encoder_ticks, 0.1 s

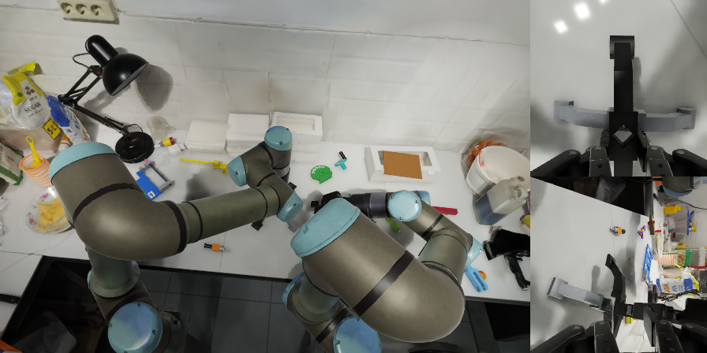R joints 45 -92 129 -78 -43 -57, 391 -190 170, 15 88 -44, 7 44 90, 34. L joints 42 -74 107 -125 -92 -12, 461 -62 103, 0 -3 -100, 58 81 -2, 31. Camera -96 -38 1053, 56 2 -83, 6 -100 2
2563,998,3515,1158,1558,1402,34,2522,1210,3261,631,1006,1909,31

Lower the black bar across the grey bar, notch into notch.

2563,998,3515,1158,1558,1402,34,2521,1215,3256,644,1018,1950,0
